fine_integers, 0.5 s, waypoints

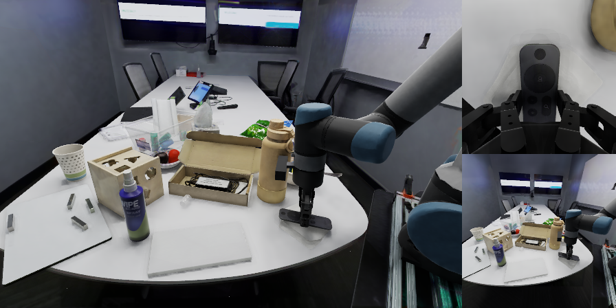R 287 44 33, -10 -3 -99, 33 -95 0, 44. Camera 187 565 446, 51 -75 -43, -82 -57 3
28714,4385,3298,30778,5150,-1622,4406

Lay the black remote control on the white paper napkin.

28618,4453,3211,30794,5155,-1664,5818
